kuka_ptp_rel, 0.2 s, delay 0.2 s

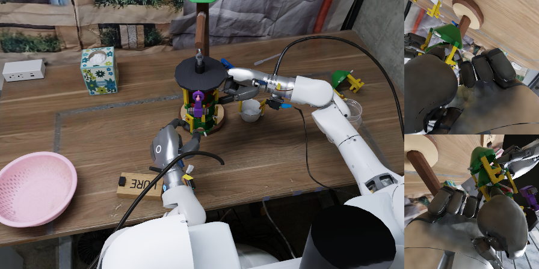R joints -41 -22 -12 -88 -3 26 48, 514 17 247, -26 82 -50, -95 -30 1, 8, tips -70 -145 230, -69 -162 229, -35 -137 137, -14 -139 133, 0 -145 126. L joints 78 30 33 -134 27 31 36, 460 81 194, 62 -59 -52, 70 71 3, 6, tips -72 152 210, -74 168 212, -43 145 119, -22 148 118, -5 154 112. Camera -173 166 968, 61 -11 -78, -17 -99 0

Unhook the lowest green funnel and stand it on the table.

R: PTP_REL {A1 0.00, A2 0.00, A3 0.00, A4 -0.01, A5 0.00, A6 0.01, A7 0.05}
R: GRIP(0.0)
L: PTP_REL {A1 -0.16, A2 -1.47, A3 1.05, A4 0.59, A5 0.91, A6 1.07, A7 1.25}
L: GRIP(0.0)
